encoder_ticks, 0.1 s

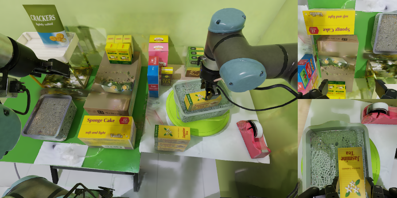R joints 97 -95 108 -104 -96 -93, 436 -151 250, 2 -10 -99, -99 -17 0, 52. L joints 72 -125 112 -103 -82 -16, 375 360 419, 45 0 -89, 0 100 0, 87. Camera 73 37 771, 53 6 -85, 5 -100 -4
3147,969,3277,865,952,985,52,2870,623,3327,880,1111,1868,87

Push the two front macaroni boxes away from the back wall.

3138,960,3264,883,967,1014,50,2870,623,3327,880,1111,1868,87
